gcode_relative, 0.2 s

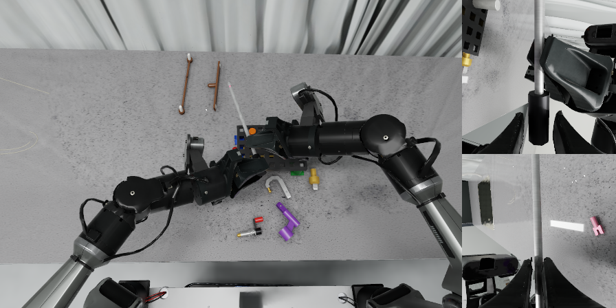R 297 8 214, 20 84 -50, 2 -51 -86, 7. L 239 6 219, 40 -87 -28, 21 -21 96, 24. Camera 61 52 740, 37 0 -93, 2 -100 0

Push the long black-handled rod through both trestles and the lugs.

T1 G91 G1 X0.0 Y0.0 Z0.0 A0.0 B0.0 C0.0 S0.0
T2 G91 G1 X2.0 Y-1.0 Z0.0 A0.0 B0.5 C0.0 S0.0
